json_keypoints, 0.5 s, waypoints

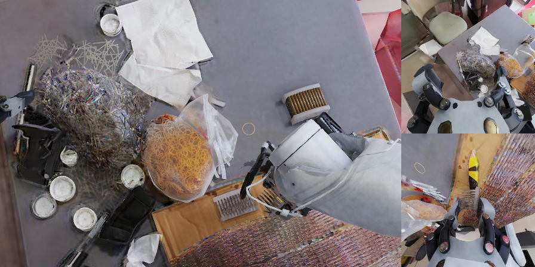R 370 -100 57, 4 6 -100, -65 -76 -7, 39. L 461 339 247, 80 -23 -56, -28 -96 -1, 120. Camera 186 12 1052, 26 3 -96, 11 -99 0
{"right": {"points": [365.5, -106.8, 176.9, 389.1, -77.6, 59.2, 350.7, -122.3, 55.2]}, "left": {"points": [364.6, 366.9, 313.9, 440.7, 272.0, 246.7, 480.3, 406.5, 247.9]}}

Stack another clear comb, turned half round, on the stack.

{"right": {"points": [348.9, -29.3, 183.3, 371.3, -19.6, 63.7, 330.3, -38.0, 63.0]}}
